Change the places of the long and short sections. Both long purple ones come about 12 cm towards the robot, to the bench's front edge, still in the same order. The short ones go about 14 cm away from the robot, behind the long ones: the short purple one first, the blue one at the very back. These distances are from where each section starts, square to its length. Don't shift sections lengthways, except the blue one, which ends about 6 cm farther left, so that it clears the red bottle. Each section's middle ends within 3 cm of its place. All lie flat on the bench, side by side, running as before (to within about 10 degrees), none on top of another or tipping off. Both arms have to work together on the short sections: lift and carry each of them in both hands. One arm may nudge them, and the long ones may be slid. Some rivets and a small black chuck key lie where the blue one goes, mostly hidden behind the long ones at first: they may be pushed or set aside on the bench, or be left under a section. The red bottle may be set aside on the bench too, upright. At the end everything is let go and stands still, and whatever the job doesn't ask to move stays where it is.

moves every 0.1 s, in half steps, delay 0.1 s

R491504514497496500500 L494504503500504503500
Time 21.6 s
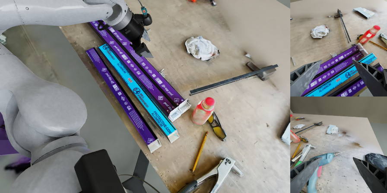C562 R607635199549559564578503438082e503597128 L509634372554584506512499401083e408566331

R480508528494490500500 L489508505503508506500
R453516564489478500500 L477518514507516513500
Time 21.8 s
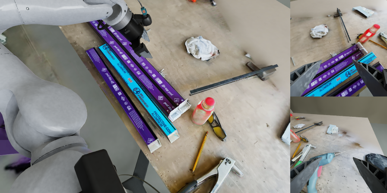C562 R606635200548559565579502439082e503597128 L508634372553585505510500401083e408566331

R437522590484468501500 L464526518508524517500
R422526610482462501500 L457532522508526520495e522478509
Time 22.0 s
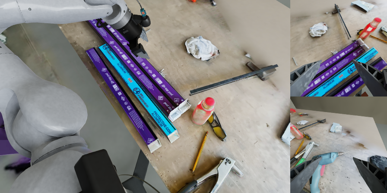C562 R601637207543562566584499446082e505596128 L505636374549587504503503400083e409565332

R419528616480460500500 L454534524508528523495e524478510
R414530621479458501495 L451534524509530524494
